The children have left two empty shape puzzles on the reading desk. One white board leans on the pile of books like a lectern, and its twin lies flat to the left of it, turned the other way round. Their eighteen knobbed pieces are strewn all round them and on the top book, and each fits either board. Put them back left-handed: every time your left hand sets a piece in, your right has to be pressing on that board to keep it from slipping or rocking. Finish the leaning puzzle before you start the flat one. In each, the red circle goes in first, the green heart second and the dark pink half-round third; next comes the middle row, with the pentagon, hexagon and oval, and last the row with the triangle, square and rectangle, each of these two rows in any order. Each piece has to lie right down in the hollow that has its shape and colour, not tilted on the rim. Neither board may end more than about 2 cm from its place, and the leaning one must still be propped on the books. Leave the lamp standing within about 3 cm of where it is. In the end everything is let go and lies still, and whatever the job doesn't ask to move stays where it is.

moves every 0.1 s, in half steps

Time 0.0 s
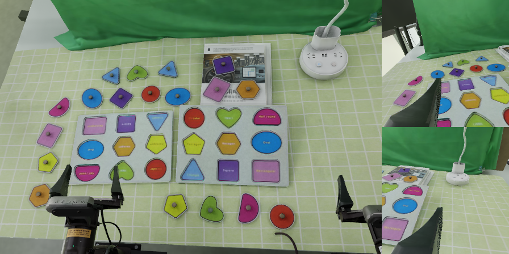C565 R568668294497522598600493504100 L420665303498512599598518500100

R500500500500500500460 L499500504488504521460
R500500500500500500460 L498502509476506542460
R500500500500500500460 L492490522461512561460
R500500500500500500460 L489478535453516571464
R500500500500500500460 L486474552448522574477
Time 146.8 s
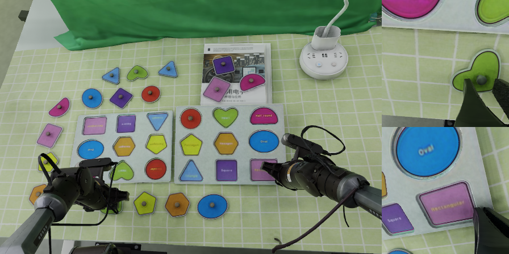C565 R531706305485596525591523465005 L418705289500600498600500504031

R507516493 L498494509
R507516493 L499496506
R507516493 L499498504
R507516493
R507516493
R507516493
R507516493 L502512498498500500495
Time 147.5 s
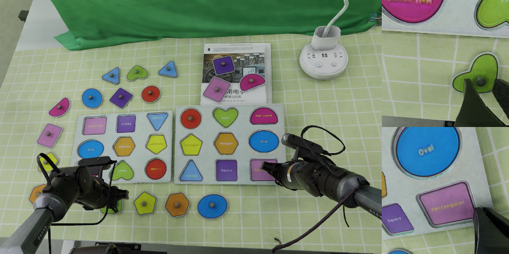C565 R531706305485596525591523465005 L417704290500600499600500505031

R507516493 L505526495498500498495
R507516493 L505530495496500499493
R507516493 L506532489496500499493
R507516493 L504522489496500499493
R507516493 L503514487496500499493
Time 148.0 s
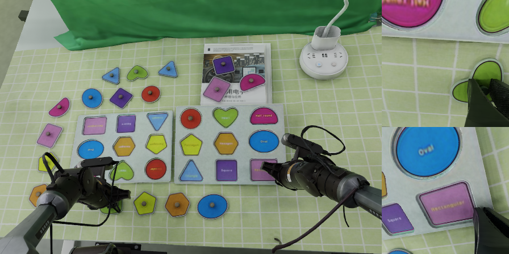C565 R531706305485596525591523465005 L418708291500600501600500505020

R507516493 L503510487494500499493
R507516493 L503510487494500499493
R507516493 L503510487494500499494
R507516493 L503508487494500499495
R507516493 L502498489496500499495
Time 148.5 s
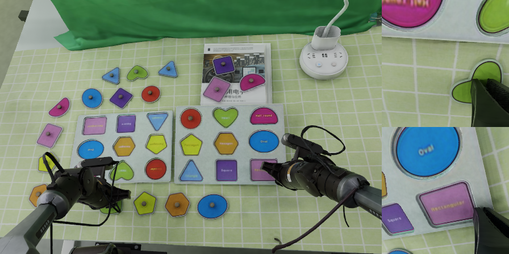C565 R531706305485596525591523465005 L418708291500600500600500505012

R507516494 L502490491498500500495
R507516493 L502474491498500500495
R507516493 L503460493498500500506
R507516493 L510452500492512502500
R507516493 L518452507487524505500
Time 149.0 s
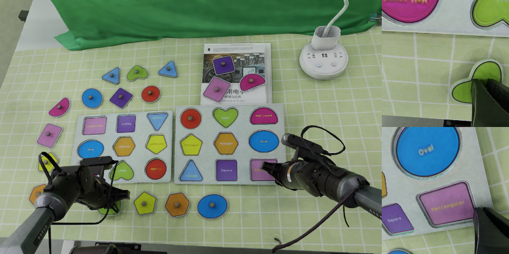C565 R531706305485596525591523465005 L419703290500600497600500502012

R507516493 L546456536491548508500
R507516493 L569460559496566511500
R507516493 L596466582504576511500
R507516493 L612468591509576513500
R507516493 L623472593513566512500
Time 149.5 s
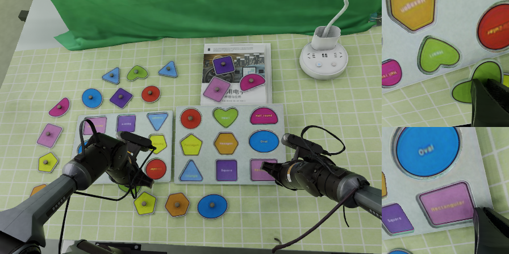C565 R531706305485596525591523465005 L437697304493600499590506456012

R507516493 L627472595514558509500
R507516493 L629474594516546507500
R507516493 L629474594518540507500
R507516493 L629476594519534504500
R507516493 L627476595521528502500
